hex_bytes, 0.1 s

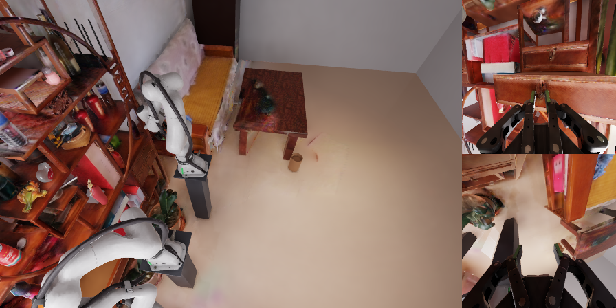R -522 1299 1249, 26 95 19, 32 -27 91, 74. L -639 1452 207, -87 26 42, -44 1 -90, 26. Camera 1499, 0 78 63, 100 0 0

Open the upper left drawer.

81781681872B7FB68D2DF7F58027DC80A7F080B93A
